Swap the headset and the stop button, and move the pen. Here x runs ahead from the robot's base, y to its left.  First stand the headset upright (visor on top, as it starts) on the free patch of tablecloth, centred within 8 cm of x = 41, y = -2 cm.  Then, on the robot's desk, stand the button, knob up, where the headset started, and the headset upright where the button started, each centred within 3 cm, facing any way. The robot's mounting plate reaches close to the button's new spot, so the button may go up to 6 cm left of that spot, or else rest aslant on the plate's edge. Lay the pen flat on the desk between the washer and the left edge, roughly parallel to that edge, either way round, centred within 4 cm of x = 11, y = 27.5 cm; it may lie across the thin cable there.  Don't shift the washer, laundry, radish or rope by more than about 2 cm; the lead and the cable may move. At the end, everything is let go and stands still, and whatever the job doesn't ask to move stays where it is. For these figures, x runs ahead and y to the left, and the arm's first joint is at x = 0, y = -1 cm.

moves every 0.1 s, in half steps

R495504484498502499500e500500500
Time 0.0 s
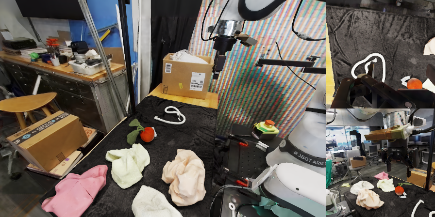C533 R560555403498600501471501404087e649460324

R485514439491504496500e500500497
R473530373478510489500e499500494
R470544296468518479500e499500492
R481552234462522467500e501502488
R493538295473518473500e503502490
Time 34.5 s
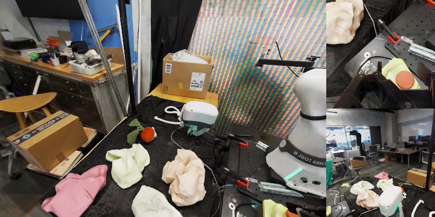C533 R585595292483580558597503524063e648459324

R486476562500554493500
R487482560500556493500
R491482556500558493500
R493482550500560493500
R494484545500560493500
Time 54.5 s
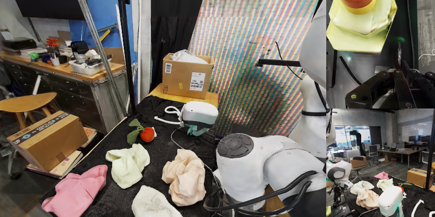C533 R569632283538590480453500412009e587469322

hold
hold
hold
hold
hold
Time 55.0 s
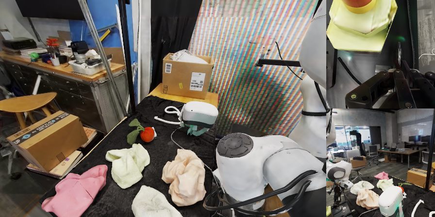C533 R569632283537590480452500412009e588468322

hold
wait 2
R502494501500500500540
R500488503500500500540
R495462506500500500540
R488434509500500500540
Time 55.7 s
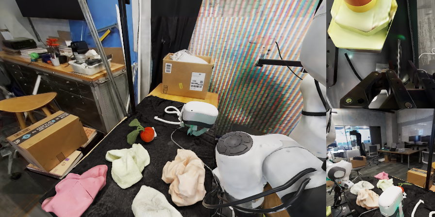C533 R568631284537591480452500412033e590467323

R480394513500498500540
R474362518500498500540
R467346535501498498540
R461340549500498497531
R455356574499494494522
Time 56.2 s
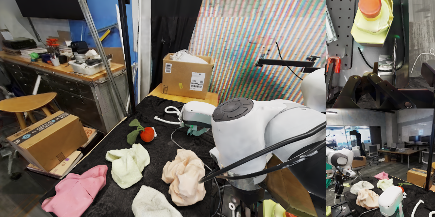C533 R563609289539590481454501411079e610459324

R450372590497492490513
R454404593497490488500
R457430588494490488500
R459450579492488487500
R470468550491490488500
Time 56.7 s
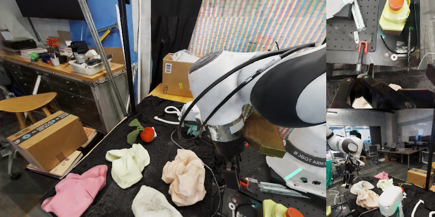C533 R556592307544588484456505410087e619457327

R469470549491488488500
R466470552491486486500
R461466563491486486500
R463474547490488487500
R460474550490490487500
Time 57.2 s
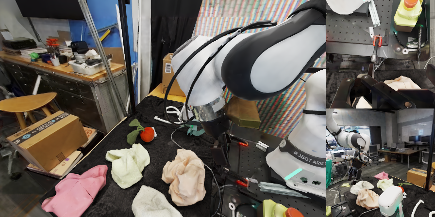C533 R552586319549586486461507408087e616458330

R459472555491488486500
R455468564489486484500
R460476547490488487500
R457476551490488487500
R458474556488488486500
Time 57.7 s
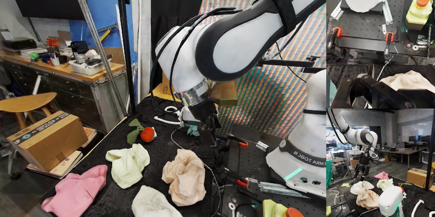C533 R547580332555582488465510407087e610459333

R454470565488486486500
R459476549488490489500
R459480555488490489500
R461482559488488489500
R460480570490488487500
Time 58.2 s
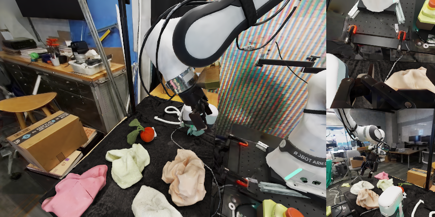C533 R543575345560579490470511405087e604461336

R463486553488490489500
R464492558487490490500
R467496565487490490500
R466496577487490490500
R470498557488492493500
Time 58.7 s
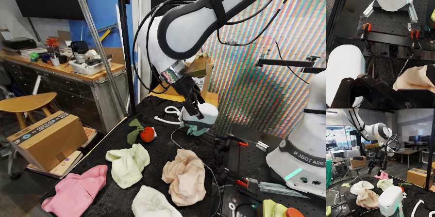C533 R540572359564576492473512404087e598463340

R472502561488492493500
R474506565488492493500
R474508578488492493500
R476510559488494496500
R478514563488494496500
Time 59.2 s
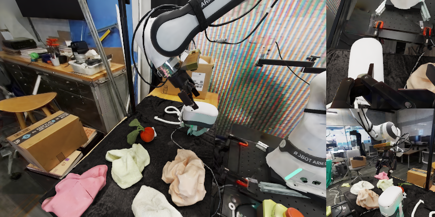C533 R538571372566575492474512404087e594466344

R481518563487494498500
R482518561487494498500
R483518557487494498500
R483516537488496499500
R481516528488494499500
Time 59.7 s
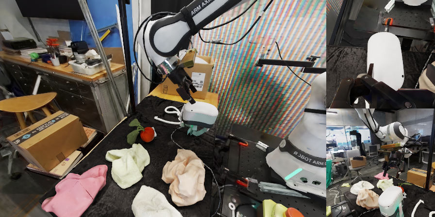C533 R538573385566575492474512404087e591468349

R482514521488494499500
R482514521488494499500
R483514520488494499500
R484514518488494499500
R484514515488494499500
